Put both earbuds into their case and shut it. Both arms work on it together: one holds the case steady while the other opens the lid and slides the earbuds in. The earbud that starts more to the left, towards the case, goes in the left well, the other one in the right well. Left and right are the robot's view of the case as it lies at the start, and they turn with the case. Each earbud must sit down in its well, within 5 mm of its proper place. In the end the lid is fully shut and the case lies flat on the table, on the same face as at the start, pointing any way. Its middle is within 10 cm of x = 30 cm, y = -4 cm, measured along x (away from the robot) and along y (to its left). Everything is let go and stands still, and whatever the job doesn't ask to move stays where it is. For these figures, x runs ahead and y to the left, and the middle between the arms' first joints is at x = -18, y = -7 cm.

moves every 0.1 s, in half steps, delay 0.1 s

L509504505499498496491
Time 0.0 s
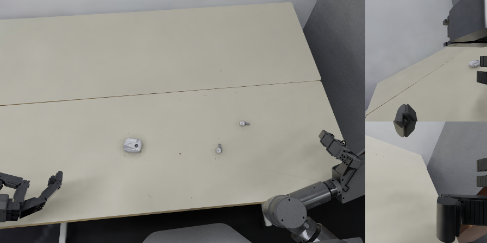C561 R613692341489535593405469500124e605691248 L398688314485533593599502515129e373675232

L522498513497496492490
L526498516495496489505e493494493
L526498516497496490500e488490488
L526500516497496490500
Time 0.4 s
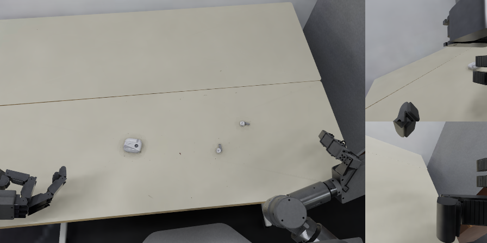C561 R613692341489535593405469500124e605691248 L402690315485537592598498517118e374675231

L520498513499496490500
L520498513497496492494
L524498516495498491494e499498504
L526496516497498490500e499498504
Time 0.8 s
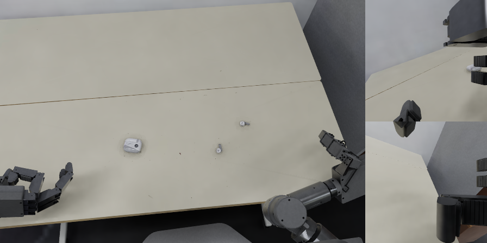C561 R613692341489535593405469500124e605691248 L407692317484542589597492521111e375676231

L526498516495496489500
L526498516495496491500
L524498516497496492500
L524498516497498492493
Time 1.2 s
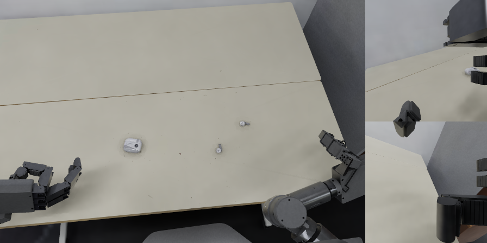C561 R613692341489535593405469500124e605691248 L411693320485547587596488524112e376676232

L526498516495498491494
L526496518495498491505
L526496518495498491500
L526498516495498491500
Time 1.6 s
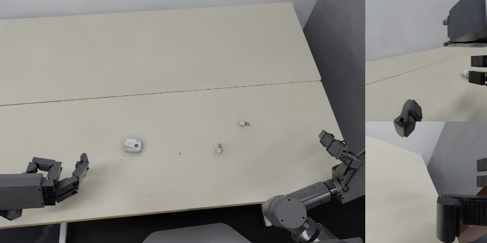C561 R613692341489535593405469500124e605691248 L416694322486552584595483526105e379678234

L526498516495498491500
L520494513497498493500
L518494515497498495493
L524498518495500495493
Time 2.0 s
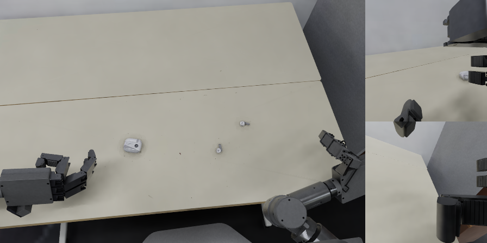C561 R613692341489535593405469500124e605691248 L421696325487557581594480529100e383679237

L526498518495500493505
L526496516495498493500
L526496516495498493500
L526496518495500493500
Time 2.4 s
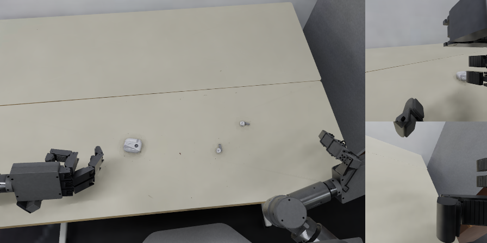C561 R613692341489535593405469500124e605691248 L426698327489563577593479531098e385680240

L522496515497500495500
L522496515497498495494
L524496516495498495494
L526496518495500495500
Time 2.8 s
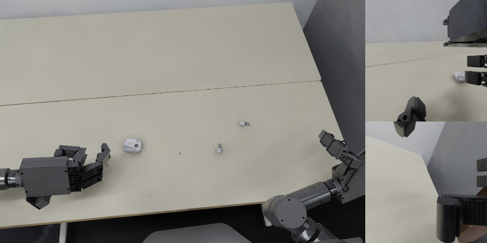C561 R613692341489535593405469500124e605691248 L431699329490567574592478533091e388680243

L526496518495500495500
L526496518495500495500
L526496518495500495500
L522496515494500497500
